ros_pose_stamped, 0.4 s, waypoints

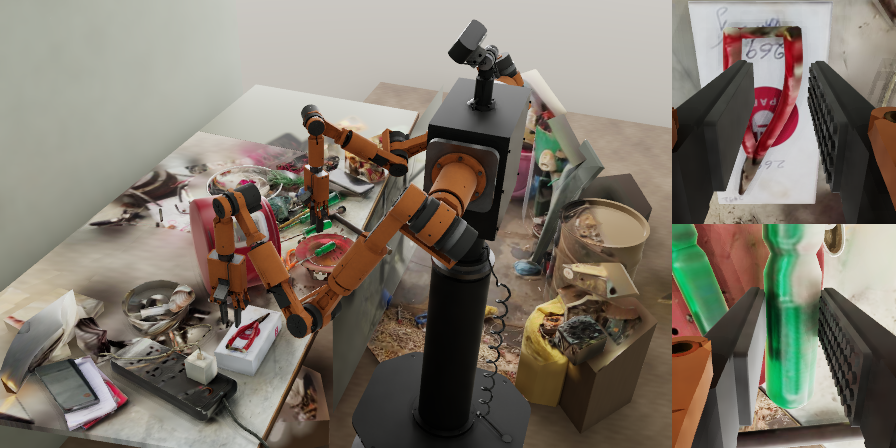R 454 -86 110, 1 0 -100, 82 -58 0, 23. L 472 400 139, 2 1 -100, 100 5 2, 26. Camera -250 1517 1313, 31 -77 -56, -93 -37 0
right_pose: {position: {x: 0.4541, y: -0.0859, z: 0.1101}, orientation: {x: -0.888, y: -0.460, z: -0.003, w: 0.000}}
right_gripper: {position: 0.0228}
left_pose: {position: {x: 0.4718, y: 0.3999, z: 0.1392}, orientation: {x: 0.688, y: 0.726, z: 0.008, w: 0.004}}
left_gripper: {position: 0.0257}

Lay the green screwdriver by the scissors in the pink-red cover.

right_pose: {position: {x: 0.3853, y: -0.0219, z: 0.1051}, orientation: {x: -0.825, y: -0.564, z: -0.024, w: 0.010}}
right_gripper: {position: 0.0000}
left_pose: {position: {x: 0.4725, y: 0.3993, z: 0.1402}, orientation: {x: 0.689, y: 0.725, z: 0.003, w: 0.002}}
left_gripper: {position: 0.0263}
